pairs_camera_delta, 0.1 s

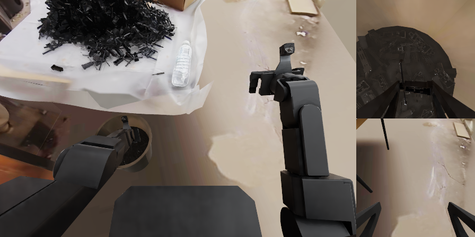R 299 -141 531, 8 -47 88, 99 -5 -12, 99. L -248 104 856, -9 14 99, 97 -23 12, 45. Base. Camera 1020, 0 -49 -87

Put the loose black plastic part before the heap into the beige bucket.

R: position x=+0 y=+1 z=+1 rotation rx=+0.2 ry=+0.0 rz=+0.0 | L: position x=-1 y=-3 z=+2 rotation rx=+0.3 ry=+0.0 rz=+0.0 grip=+18 | base forward=+0 left=+0 turn_left=+0.0
